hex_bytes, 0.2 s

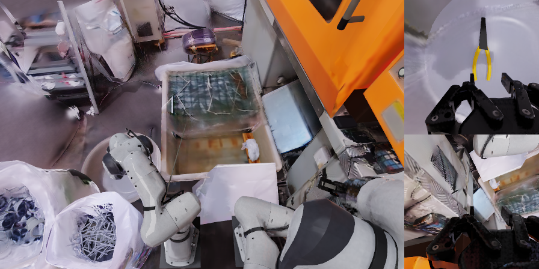R 338 556 187, 20 89 42, -91 1 41, 56. L -556 1417 628, 1 100 1, -94 1 -34, 56. Camera 1520, -2 83 55, 100 3 0

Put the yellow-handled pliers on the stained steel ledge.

8008008008008008005877EA80394F7F47FA8182DA
